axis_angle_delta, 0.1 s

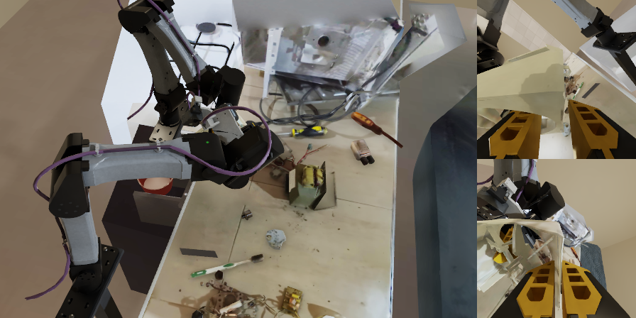R 304 33 308, -9 94 -34, 73 30 61, 5. L 220 36 211, 4 -100 -9, -61 4 -79, 32. Camera 452 -639 1040, -15 62 -77, 97 25 1

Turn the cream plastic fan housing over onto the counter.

right gripper: 0.0
left position: -0.1 1.6 -0.2; rotation: 0.30 0.94 0.17 1.3; gripper: 3.2
